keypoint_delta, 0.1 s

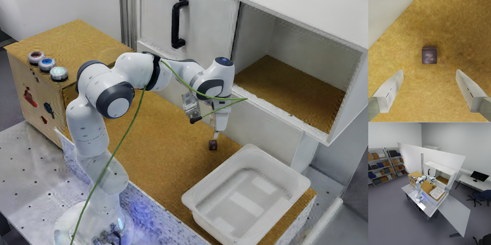R 185 1093 1239, 0 100 0, 11 0 -99, 79. Camera 1199, 4 65 76, 100 -6 0

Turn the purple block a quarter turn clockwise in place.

R499498500500500505501500496
